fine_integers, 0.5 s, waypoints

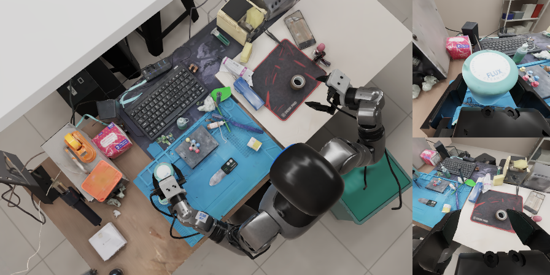R 161 -278 202, 75 31 -59, 34 -94 -5, 82. L 306 211 81, 91 -23 -34, -24 -97 0, 62. Camera 122 203 1201, 15 -15 -98, -68 -73 0
16075,-27780,20187,-26013,-4298,-13009,8176,30626,21053,8103,24459,-3032,17151,6161

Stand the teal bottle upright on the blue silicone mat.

16074,-27784,20197,-26017,-4304,-13013,8180,24685,19100,7826,23498,-4918,16313,2092
